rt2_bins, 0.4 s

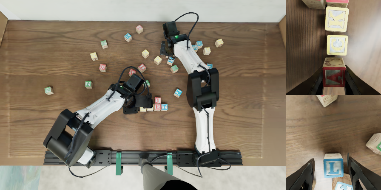R 549 -133 39, 38 -4 -92, -15 -99 -2, 50. L 240 43 44, 2 -23 -97, -100 -6 -1, 29. Camera 29 18 909, 30 -1 -95, 1 -100 1

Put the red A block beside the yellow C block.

0 129 128 120 128 128 128 129 129 125 120 128 129 125 211
